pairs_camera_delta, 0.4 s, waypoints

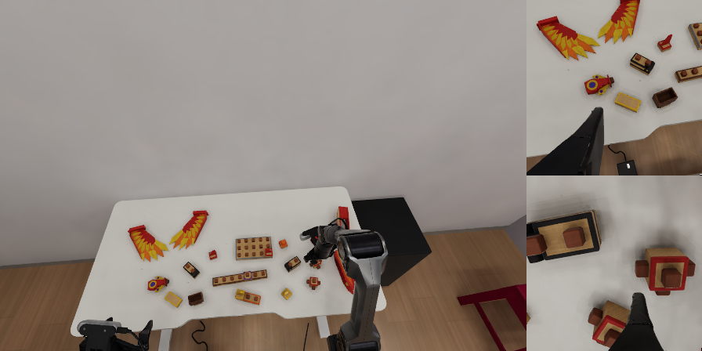R 222 336 1010, 1 64 76, 91 -32 25, 52. L -350 390 655, 3 -15 99, 100 6 -2, 100. Camera 1073, -1 -63 -77

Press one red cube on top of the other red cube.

R: position x=+0 y=+2 z=+7 rotation rx=+0.1 ry=+0.0 rz=+0.3 grip=-1
